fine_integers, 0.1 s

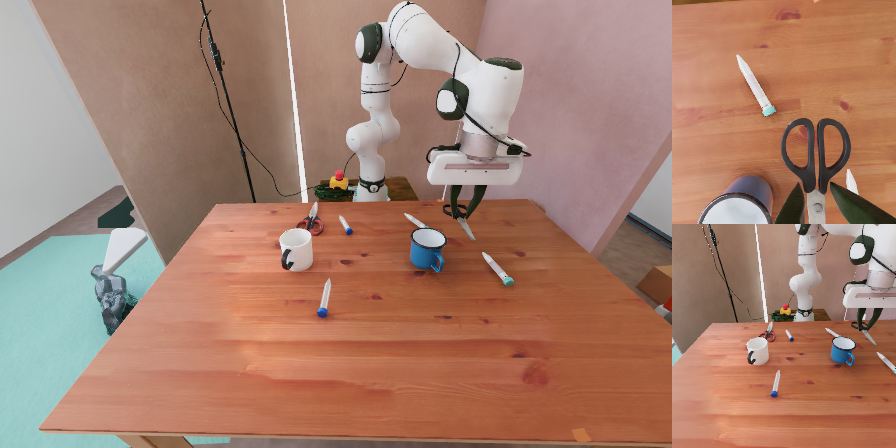R 536 153 118, 0 0 -100, 13 99 0, 29. Camera 1112 -184 490, -83 1 -55, 3 100 -4
53602,15311,11798,2047,31325,20,2934

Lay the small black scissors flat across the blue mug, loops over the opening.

55226,12660,12500,4498,31061,19,0
